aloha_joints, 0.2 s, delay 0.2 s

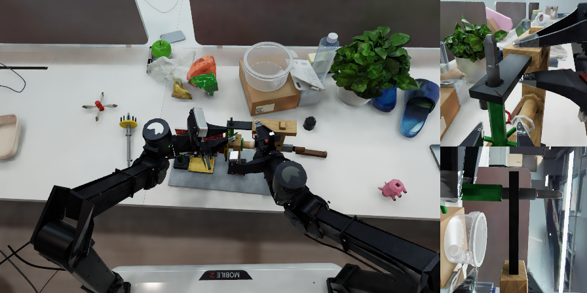R joints 43 75 37 38 27 -91, 355 -88 260, 96 27 -3, 3 1 100, 35. L joints -25 101 55 45 52 1, 364 -16 229, 24 -97 -2, -97 -24 1, 24. Camera -20 -14 863, 48 3 -88, -2 -100 -4
[-0.432, 1.762, 0.956, 0.793, 0.904, 0.024, 0.28, 0.747, 1.314, 0.639, 0.665, 0.465, -1.585, 0.40]

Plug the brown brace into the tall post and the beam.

[-0.431, 1.762, 0.961, 0.803, 0.903, 0.018, 0.29, 0.747, 1.313, 0.639, 0.698, 0.464, -1.590, 0.41]
